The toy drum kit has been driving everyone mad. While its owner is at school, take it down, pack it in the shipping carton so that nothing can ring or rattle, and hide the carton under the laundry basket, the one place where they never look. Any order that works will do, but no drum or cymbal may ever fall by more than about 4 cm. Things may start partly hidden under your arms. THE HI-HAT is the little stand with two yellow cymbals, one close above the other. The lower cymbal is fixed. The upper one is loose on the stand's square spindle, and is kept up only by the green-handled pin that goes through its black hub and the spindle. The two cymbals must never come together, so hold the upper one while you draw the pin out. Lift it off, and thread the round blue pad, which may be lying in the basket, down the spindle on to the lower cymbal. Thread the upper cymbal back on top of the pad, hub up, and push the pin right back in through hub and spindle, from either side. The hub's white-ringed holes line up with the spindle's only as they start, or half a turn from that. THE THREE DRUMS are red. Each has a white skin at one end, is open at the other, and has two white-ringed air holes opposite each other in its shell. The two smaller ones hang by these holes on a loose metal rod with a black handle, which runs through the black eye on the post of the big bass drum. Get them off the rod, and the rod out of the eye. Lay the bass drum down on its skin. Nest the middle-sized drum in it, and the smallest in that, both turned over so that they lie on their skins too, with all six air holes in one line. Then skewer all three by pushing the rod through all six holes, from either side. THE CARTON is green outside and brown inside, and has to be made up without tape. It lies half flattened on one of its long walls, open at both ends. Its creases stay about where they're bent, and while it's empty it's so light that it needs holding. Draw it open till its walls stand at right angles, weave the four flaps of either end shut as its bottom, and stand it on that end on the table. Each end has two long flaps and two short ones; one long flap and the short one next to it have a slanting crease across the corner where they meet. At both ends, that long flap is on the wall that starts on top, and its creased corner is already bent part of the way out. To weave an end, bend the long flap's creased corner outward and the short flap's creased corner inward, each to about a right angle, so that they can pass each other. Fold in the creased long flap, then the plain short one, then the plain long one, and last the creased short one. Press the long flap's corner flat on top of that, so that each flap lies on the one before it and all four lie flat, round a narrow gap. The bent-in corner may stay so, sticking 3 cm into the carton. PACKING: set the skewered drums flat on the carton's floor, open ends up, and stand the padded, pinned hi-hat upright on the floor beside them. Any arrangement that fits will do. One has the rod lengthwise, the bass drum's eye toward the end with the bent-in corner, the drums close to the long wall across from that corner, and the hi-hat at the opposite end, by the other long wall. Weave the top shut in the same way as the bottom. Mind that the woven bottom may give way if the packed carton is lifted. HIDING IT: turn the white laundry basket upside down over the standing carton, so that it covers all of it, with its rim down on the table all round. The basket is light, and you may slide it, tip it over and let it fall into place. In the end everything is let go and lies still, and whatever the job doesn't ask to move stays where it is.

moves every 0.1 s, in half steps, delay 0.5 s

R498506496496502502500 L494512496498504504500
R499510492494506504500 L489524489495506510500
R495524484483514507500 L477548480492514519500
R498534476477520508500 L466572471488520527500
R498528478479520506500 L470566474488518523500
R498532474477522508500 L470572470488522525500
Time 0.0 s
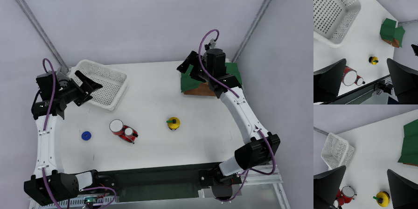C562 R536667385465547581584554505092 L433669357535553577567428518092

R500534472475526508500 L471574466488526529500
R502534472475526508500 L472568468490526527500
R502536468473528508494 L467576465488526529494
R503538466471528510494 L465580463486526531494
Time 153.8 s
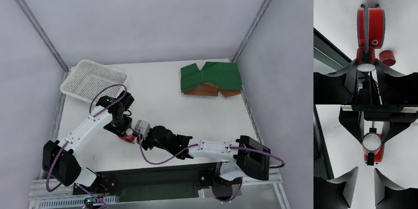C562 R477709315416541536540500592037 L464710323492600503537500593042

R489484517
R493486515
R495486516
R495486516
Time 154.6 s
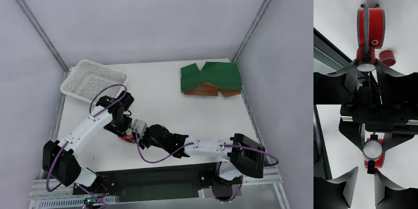C562 R474709316415540535538500593037 L464710323492600503537500593042

R497486514
R497488512
R497492510
R497492510
R497494508
R498496506
R498496506
R498496506
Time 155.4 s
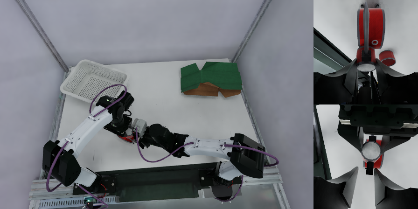C562 R473708317415539535538500592037 L464710323492600503537500593042

R498496506
R500498506
R500498504
R500498504
R500498504
R500498504
R500498504
R500498504
R500498504
R500498504500500500463
R500498502500500500463
R500500500500500500476
R498500496498498500487
R498500498498498500487
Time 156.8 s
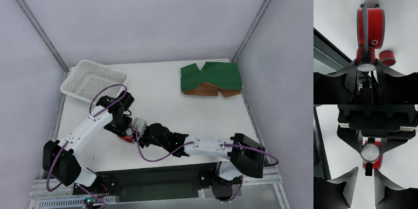C562 R473708317415538536539500592037 L464710323492600503537500593042

R498500498500500500487
hold
hold
hold
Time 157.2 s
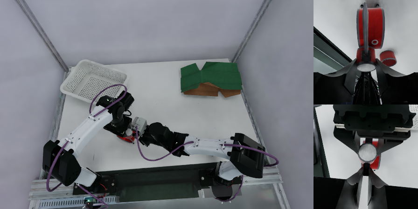C562 R473707318415538536539500592014 L464710322492600502537501593042

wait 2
R500500496498498498490
R502500496 L502500500498500498490
R508498495496500496490
R513498493496500494490 L502500498496500494490
R519498489497502492490 L504500498497502492490
R527498486495502492490 L504500496495502490490
R537498483495502492490 L504500496495502492490
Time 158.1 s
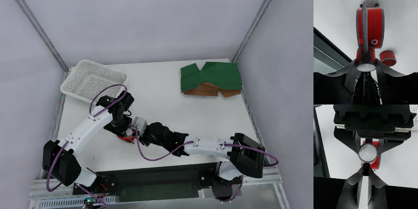C562 R473707318415538536539500592014 L464710322492600502537501593042

R546500481495502492490 L504500496497504492490
R550502478496502494490 L502500496496504494490
R552504476
R554506476
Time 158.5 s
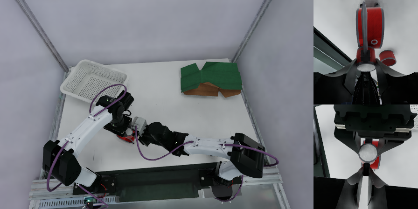C562 R473707318415539536539500592014 L464710322493600502537501593042

R552506476
R552506476
R552506476
R552506476 L500502496
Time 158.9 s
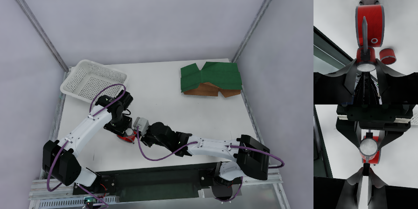C562 R478707317417543536539500592014 L465710322496600501537501593042

R550508476 L500502496
R548508476
R548508476
R548508476 L498502496
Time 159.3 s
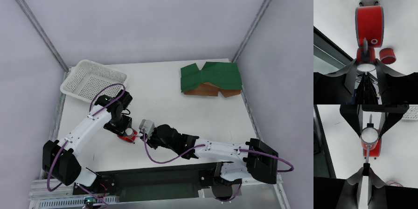C562 R484707314417543536539500592014 L465710323497600501538501593042

R550510476 L498502496
R548510476
R548512476 L496502498
R548512476 L496502498
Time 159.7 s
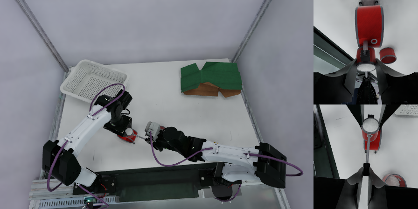C562 R490707312417543536539500592014 L465710322497600501539501592042

R548512478 L496502500
R550514476 L494502500
R550516476 L494502500
R540516479 L494502500
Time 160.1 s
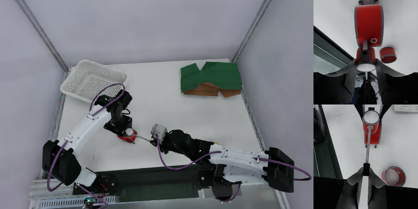C562 R495707309417543536539499592014 L465710322498600500539501592042

R536518481 L494502500
R531520484 L496502498
R533526484494502494490 L496502498
R535536483495502490490 L496502500
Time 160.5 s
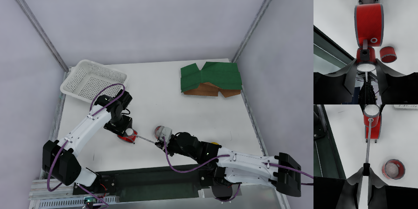C562 R501706306417542536539499592014 L465710322498600500539501592042

R533542484493502487490 L496502500
R535546485493502487490 L496502500
R535546485493502487490 L496502498
R533544486493502489490 L496502498
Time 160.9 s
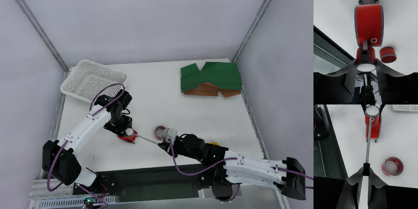C562 R505703305415539536539499592014 L465710322498600500539501592042

R527542488493502489490
R523542490493502489490
R519542491493502487490
R519542491493502489490
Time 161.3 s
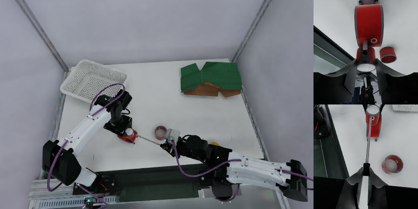C562 R507703304415538536539499592014 L465710322498600500539501592042

R519540491493502489490
R517538493493502489490
R517538493495502490490
R517538493495502490490
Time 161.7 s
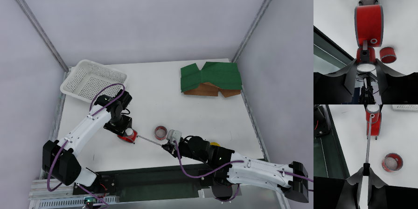C562 R509703303415538536539499592014 L465710322498600500539501592042

R517536493495502492490
R517536493495502492490
R517538493493502491490
R517536493493502491490
R517538493493502491490
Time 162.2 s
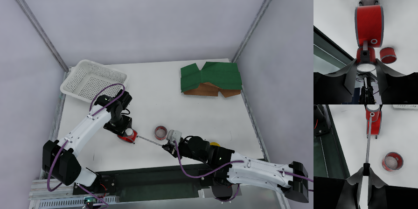C562 R509704303415539536539499592014 L465710322497600500539501592042

R515538491495502490490
R515536491495502492490
R515538491495502490490
R517538493495502490490
R517538493495502492490
R517536493493502491490
R517536493493502491490
R515536493495502492490
R515536491495502492490
R515536491495502492490
R517536493495502492490
R517536493495502492490
R513546493495496490490
R509558493495490490490
R503582492495476488490
R494596494497464488490
R485610491497452486490
R477608482499444490490
R480572476500452498490
R482558475502454504490 L502492500
R482546477505456508490 L504484498
